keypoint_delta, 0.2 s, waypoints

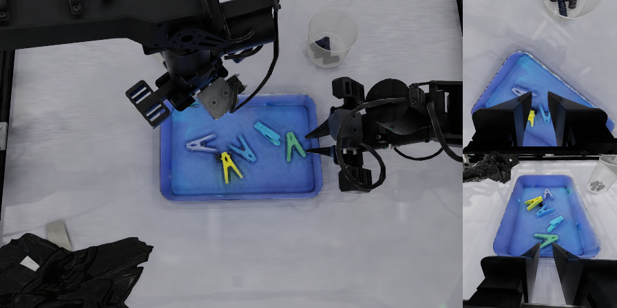R 137 667 161, -72 70 -1, -2 -1 100, 20. L -58 601 229, -2 100 1, 76 1 64, 20. Camera 707, 0 98 21, 100 0 0

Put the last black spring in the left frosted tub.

R500500500500500504500500495 L528512443503500490499500514
